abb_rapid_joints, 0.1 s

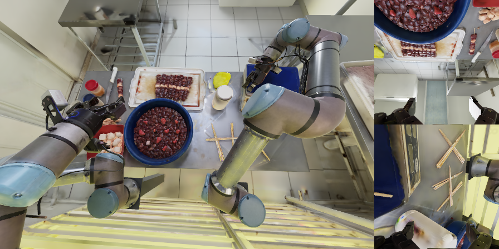R joints 67 -43 49 -46 -80 -100, 587 -356 168, -63 45 -63, -67 8 74, 87. L joints 11 -149 127 -85 -35 -70, 374 233 418, 84 -1 -54, 0 100 -3, 88. Camera 166 -49 812, 30 3 -95, 4 -100 -2
T_ROB_R: MoveAbsJ [67.4,-42.9,49.4,-45.8,-80.4,-100.1], vmax, fine, tool0;
T_ROB_R: g_MoveTo 87.4;
T_ROB_L: MoveAbsJ [11.2,-148.8,126.8,-85.5,-34.7,-70.3], vmax, fine, tool0;
T_ROB_L: g_MoveTo 87.6;

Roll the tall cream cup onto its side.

T_ROB_R: MoveAbsJ [72.6,-34.0,42.4,-40.1,-82.4,-104.9], vmax, fine, tool0;
